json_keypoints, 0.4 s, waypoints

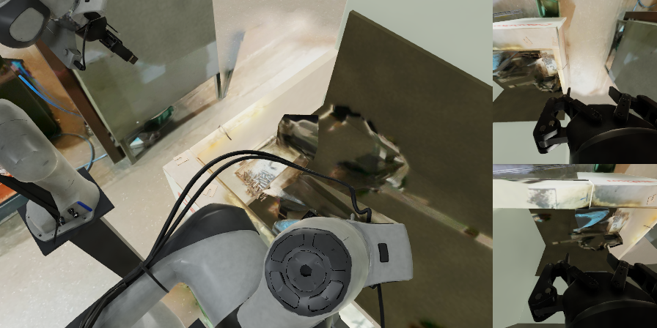R 351 -371 399, 50 2 -87, -3 100 0, 88. L 342 362 367, 44 3 -90, -2 100 2, 88. Camera 98 -395 972, 35 39 -85, 74 -67 -1
{"right": {"points": [290.8, -373.2, 503.1, 352.4, -425.1, 399.1, 349.5, -317.5, 399.4]}, "left": {"points": [289.0, 358.4, 474.6, 340.5, 415.7, 368.0, 342.8, 308.2, 365.6]}}

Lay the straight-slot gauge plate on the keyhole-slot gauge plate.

{"left": {"points": [306.7, 261.3, 398.2, 335.7, 314.7, 283.4, 353.1, 217.1, 285.3]}}
